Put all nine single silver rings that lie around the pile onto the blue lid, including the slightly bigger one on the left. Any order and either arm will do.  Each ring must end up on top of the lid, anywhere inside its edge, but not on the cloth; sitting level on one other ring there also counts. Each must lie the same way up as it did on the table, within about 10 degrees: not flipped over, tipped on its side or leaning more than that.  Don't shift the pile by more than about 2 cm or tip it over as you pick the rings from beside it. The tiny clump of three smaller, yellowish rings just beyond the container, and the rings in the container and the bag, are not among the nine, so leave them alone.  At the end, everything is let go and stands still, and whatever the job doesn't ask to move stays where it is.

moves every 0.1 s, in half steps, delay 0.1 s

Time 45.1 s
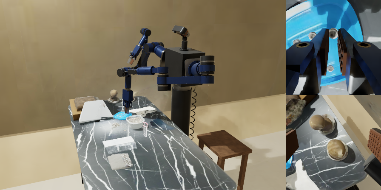C520 R468634819449583480522535591075 L469706707495600494564499423010

hold
L500508500501500503500
L500516500
L499514497
L500510500
L500506500502500501512
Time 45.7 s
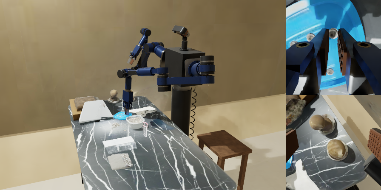C520 R468634819449583480522535591075 L469708706494600494564500423010

L500504500502500501512
L501502498500500500509
hold
hold
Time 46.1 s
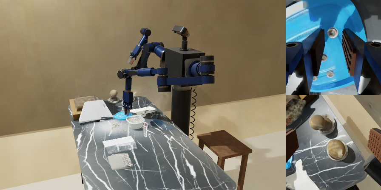C520 R468634819449583480522535591075 L469709707493600495564500423020

hold
L500490500
L502480501499500497500
L494478487
L486480474500496500500
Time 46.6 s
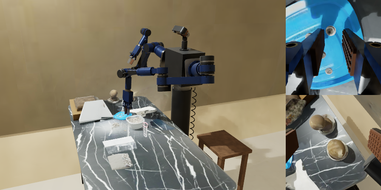C520 R468634819449583480522535591075 L469707706495600495564499423021

L474484442500490500500
L462486412501486498500
L453490389501482498500
L446492374501480498500
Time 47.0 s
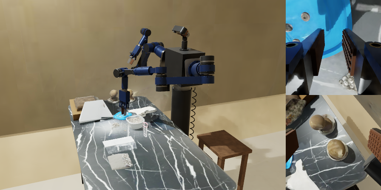C520 R468634819449583480522535591075 L463703692495600494570499428021

L445498371501480498500
L445502371500478500500
L451508384502482501500
L456512399502484501500
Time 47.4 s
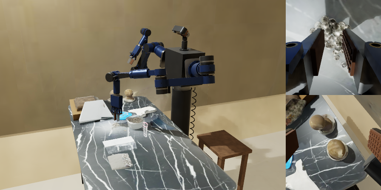C520 R468634819449583480522535591075 L451703665497600494579499439021

L472512430500488500500
L485510458500494500500
L492514480
L498520495501498503500
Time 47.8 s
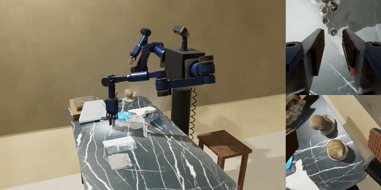C520 R468634819449583480522535591075 L446706651497600495584499445021

L500512500
hold
hold
hold
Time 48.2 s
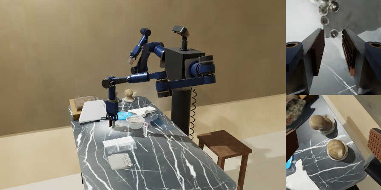C520 R468634819449583480522535591075 L446708652497600495584500445021

L499510497
L498518495
L499518497
L500516500499500502500
L500510500499502502488
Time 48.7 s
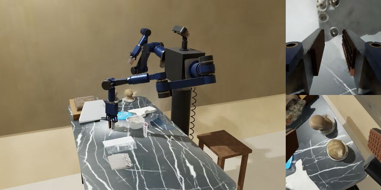C520 R468634819449583480522535591075 L445711651496600495584501446021

L500504500500502500488
L500500500500500500493
hold
hold
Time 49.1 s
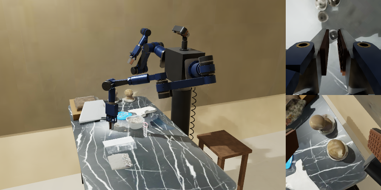C520 R468634819449583480522535591075 L445712651496600495584501445010

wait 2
L501482503
L502464505501500496500
L511460528499498496500
L521464552
L536472590500500500500
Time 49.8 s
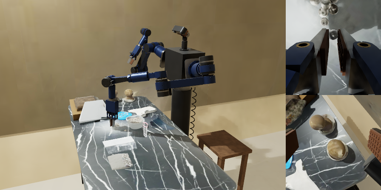C520 R468634819449583480522535591075 L447706655498600495585499447010

L548480615500498500500
L552490625500498500500
L553498630499498502500
L550510620
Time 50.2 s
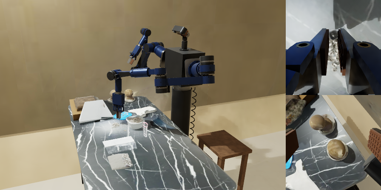C520 R468634819449583480522535591075 L457702679498600495586499450010

L547516611
L533520578
L521522548501500503500
L511512523
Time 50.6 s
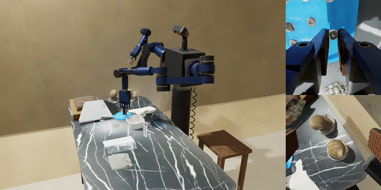C520 R468634819449583480522535591075 L466705699497600494586500449010

L503502503
hold
hold
L500508500
L503518499
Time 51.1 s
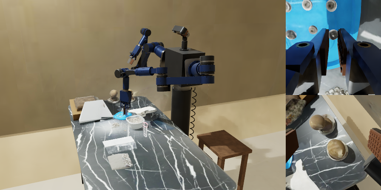C520 R468634819449583480522535591075 L466706700496600495586501449010

L503516499
L500512500
L500506500500502500512
L500502500502500501512
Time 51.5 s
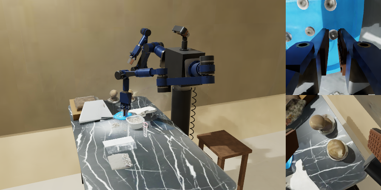C520 R468634819449583480522535591075 L466709700496600495586501449011

L500500500500500500509
hold
hold
hold
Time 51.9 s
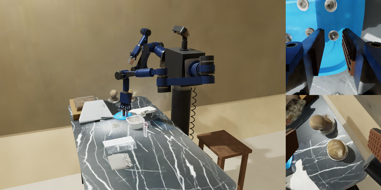C520 R468634819449583480522535591075 L466709700496600495586501449020

hold
L500490500
L500480500
L493478485
L484478469501498498500
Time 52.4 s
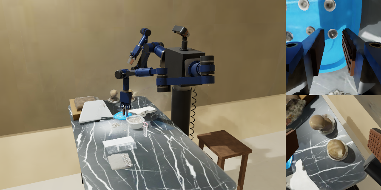C520 R468634819449583480522535591075 L466707699496600495586501449020

L467482433
L454486403500496500500
L444492384
L441496376500496500500
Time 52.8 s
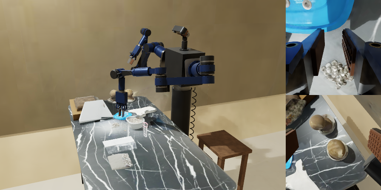C520 R468634819449583480522535591075 L459703684497600495587500450020

L445504382
L447510389502494501500
L465512421
L479514452
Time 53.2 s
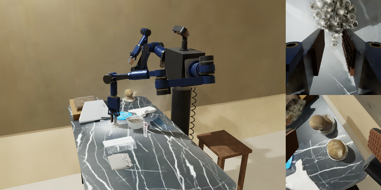C520 R468634819449583480522535591075 L447704660497600495588501452020

L490518480499500502500
L498520495
L501512498
hold
